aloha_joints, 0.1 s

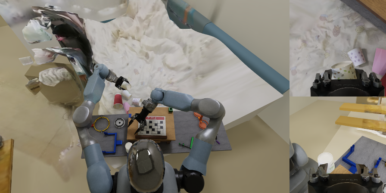R joints -120 -65 82 91 81 12 -65, 335 83 262, -51 62 -59, 78 62 -2, 69. L joints -40 -68 64 -34 -25 -33 75, 721 117 242, 16 -50 -85, -68 57 -47, 56. Camera -92 0 1296, 56 -2 -83, -5 -100 -2
[-0.698, -1.190, 1.123, -0.590, -0.441, -0.570, 1.317, 0.54, -2.089, -1.133, 1.429, 1.587, 1.421, 0.201, -1.136, 0.66]

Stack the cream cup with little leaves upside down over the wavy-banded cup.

[-0.736, -1.081, 1.071, -0.690, -0.558, -0.495, 1.433, 0.48, -2.089, -1.133, 1.429, 1.587, 1.421, 0.203, -1.136, 0.67]
